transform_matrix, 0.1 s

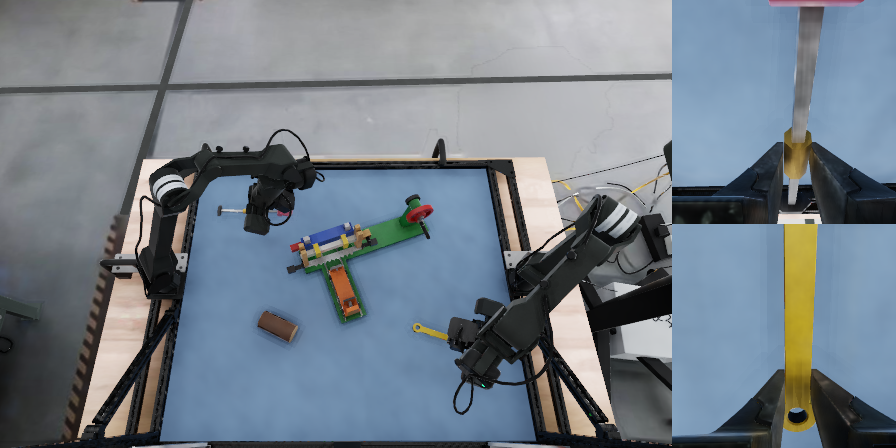R -167 -304 58, 1 0 -100, 94 -33 1, 13. L 197 253 53, 1 50 -87, -100 3 1, 13. Camera -301 10 1031, 42 1 -91, 0 -100 -1
right matrix: 0.330 0.944 0.008 -0.167 0.944 -0.330 0.004 -0.304 0.006 0.006 -1.000 0.058; gripper: 0.013
left matrix: -0.030 -1.000 0.008 0.197 -0.866 0.031 0.499 0.253 -0.499 0.008 -0.867 0.053; gripper: 0.013

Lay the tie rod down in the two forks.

right matrix: 0.328 0.945 0.008 -0.167 0.945 -0.328 0.004 -0.304 0.006 0.006 -1.000 0.058; gripper: 0.000
left matrix: -0.028 -1.000 0.010 0.197 -0.868 0.029 0.496 0.253 -0.496 0.006 -0.868 0.061; gripper: 0.000
